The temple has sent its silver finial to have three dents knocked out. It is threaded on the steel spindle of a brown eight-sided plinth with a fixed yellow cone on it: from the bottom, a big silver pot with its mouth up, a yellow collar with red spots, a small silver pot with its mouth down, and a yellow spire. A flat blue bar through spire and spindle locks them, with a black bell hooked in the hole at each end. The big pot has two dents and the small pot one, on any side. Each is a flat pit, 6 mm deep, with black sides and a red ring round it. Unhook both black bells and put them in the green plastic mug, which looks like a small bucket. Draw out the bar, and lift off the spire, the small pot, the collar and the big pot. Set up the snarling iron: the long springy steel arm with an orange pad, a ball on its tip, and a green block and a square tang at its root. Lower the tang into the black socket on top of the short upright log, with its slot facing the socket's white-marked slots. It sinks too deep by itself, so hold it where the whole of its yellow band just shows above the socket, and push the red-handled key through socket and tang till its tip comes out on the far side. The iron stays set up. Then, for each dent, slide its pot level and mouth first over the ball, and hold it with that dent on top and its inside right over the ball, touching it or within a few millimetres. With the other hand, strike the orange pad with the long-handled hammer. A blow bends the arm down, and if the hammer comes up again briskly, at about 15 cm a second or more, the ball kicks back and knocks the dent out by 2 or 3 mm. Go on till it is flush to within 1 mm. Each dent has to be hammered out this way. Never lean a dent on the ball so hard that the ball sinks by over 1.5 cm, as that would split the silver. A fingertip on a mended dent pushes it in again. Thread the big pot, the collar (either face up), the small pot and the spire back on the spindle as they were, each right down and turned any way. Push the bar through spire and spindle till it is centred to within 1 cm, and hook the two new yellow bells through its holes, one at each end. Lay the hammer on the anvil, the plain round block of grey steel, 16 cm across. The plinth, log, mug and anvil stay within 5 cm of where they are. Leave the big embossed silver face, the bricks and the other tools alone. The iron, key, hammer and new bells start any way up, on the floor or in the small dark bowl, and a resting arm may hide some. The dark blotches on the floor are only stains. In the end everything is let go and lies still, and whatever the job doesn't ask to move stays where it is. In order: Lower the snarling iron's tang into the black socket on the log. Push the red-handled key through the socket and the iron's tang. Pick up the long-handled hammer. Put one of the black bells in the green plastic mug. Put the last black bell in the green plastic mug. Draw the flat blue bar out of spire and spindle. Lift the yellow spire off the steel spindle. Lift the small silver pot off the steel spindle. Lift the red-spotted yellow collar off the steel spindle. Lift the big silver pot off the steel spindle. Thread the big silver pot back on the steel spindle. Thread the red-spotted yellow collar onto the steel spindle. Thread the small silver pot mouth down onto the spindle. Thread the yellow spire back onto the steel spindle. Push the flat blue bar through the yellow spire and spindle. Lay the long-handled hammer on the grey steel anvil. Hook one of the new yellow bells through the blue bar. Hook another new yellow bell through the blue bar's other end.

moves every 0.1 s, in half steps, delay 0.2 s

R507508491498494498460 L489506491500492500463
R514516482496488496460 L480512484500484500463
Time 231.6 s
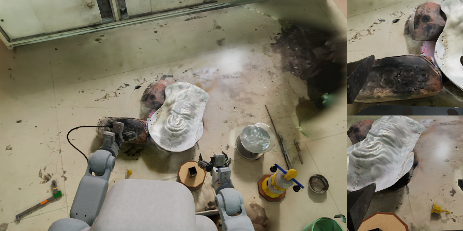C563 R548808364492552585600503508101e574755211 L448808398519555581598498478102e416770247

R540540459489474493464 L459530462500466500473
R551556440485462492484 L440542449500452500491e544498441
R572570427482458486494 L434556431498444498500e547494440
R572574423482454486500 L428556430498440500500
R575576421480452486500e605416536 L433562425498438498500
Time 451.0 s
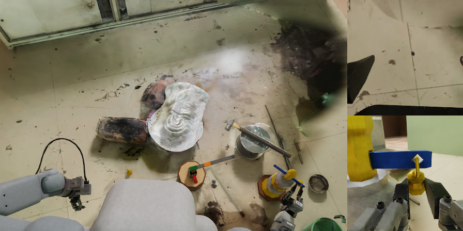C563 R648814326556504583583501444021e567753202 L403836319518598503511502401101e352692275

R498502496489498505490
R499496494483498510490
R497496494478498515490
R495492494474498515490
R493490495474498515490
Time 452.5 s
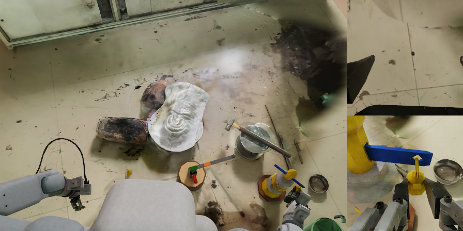C563 R646817322547552571584499446029e578738192 L403836319518598503511502401101e352692275

hold
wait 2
R495494493
R490488485
R482474468
R475464457
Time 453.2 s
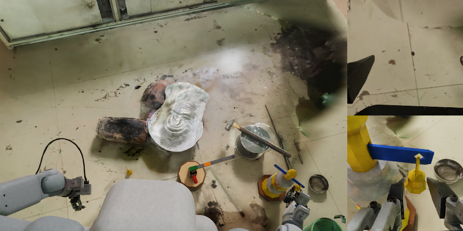C563 R644817321547552571584499446030e577737190 L403836319518598503511502401101e352692275

R478470464
R485476478
R495486491
R500494496
hold
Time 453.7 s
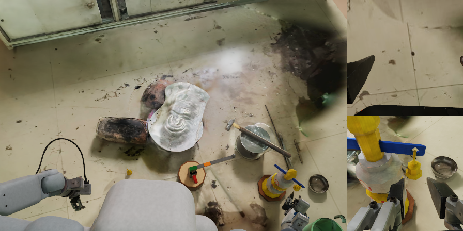C563 R639811314547552571584499446030e573731184 L403836319518598503511502401101e352692275

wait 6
R484498498500496500500
R466496498500492500500
R423498497496484500500
R387496497494478501500
R365496501492472501518
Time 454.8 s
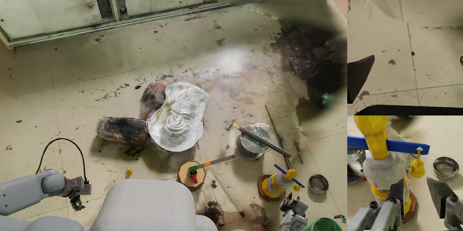C563 R633810313543552573587497450030e573727182 L403836319518598503511502401101e352692275

R362498506488468501518
R360500512484466502512
R361500518484464502500
R360502522484464502500
R362504522482464502500
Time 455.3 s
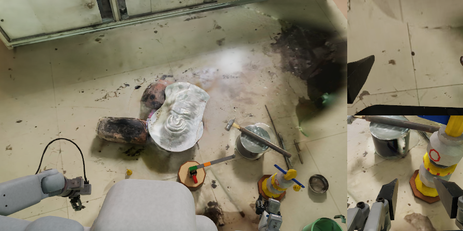C563 R599810315522561576597493477047e576720179 L403836319518598503511502401101e352692275

R360502526482462502500
R362498528484462500500
R362502528484464500500
R362504528484464502500
R365508532488464501500
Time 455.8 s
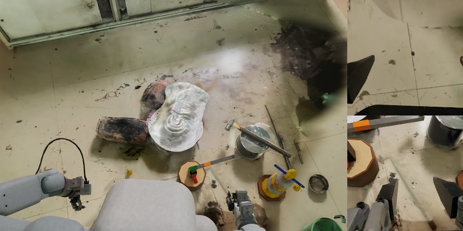C563 R564812320499574567599492510047e588724190 L403836319518598503511502401101e352692275

R367512531490466501500e556562606
R367522531490468503500e592546653
R373528531492466501500
R379538530496466500500
R381542530498468500500
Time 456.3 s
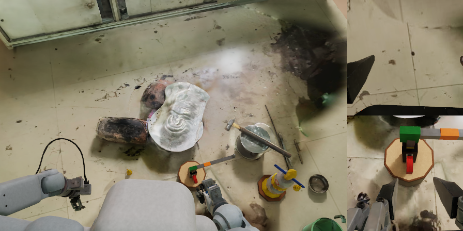C563 R529816327479580556592498538047e601738217 L403836319518598503511502401101e352692275

R383550530498472502500e492550638
R385552535500474502500e469552618
R389560535502476504500
R391564535502478504500
R399572534504480504500
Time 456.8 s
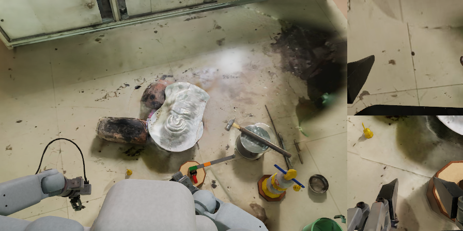C563 R497827336462579549580500560047e600750250 L403836319518598503511502401101e352692275

R400574540507482505500e444532587
R404580537507482505500e442526587
R406580539509482505500
R411580534509484505500
R417578534508484503500
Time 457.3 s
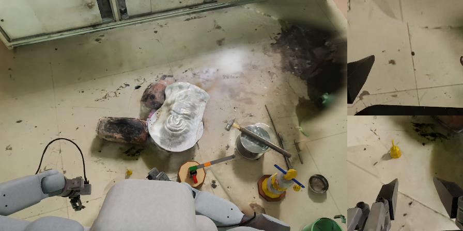C563 R468843345448572547568502573047e584760268 L403836319518598503511502401101e352692275

R444560524504488500500
R470542518502494500500
R491524511
R502514502
R504506500
